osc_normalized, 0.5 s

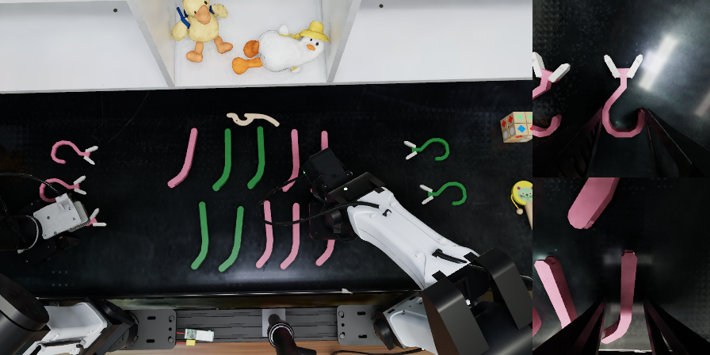R 183 -150 17, -2 0 -100, -2 -100 0, 41. L 184 360 17, 13 -32 -94, -90 -44 2, 46. Camera 67 -9 891, 24 -2 -97, -2 -100 1

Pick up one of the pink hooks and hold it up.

[0.000, 0.000, 0.000, 0.000, 0.000, 0.000, 0.12, -0.001, -0.022, 0.137, -0.011, 0.011, 0.009, 0.99]
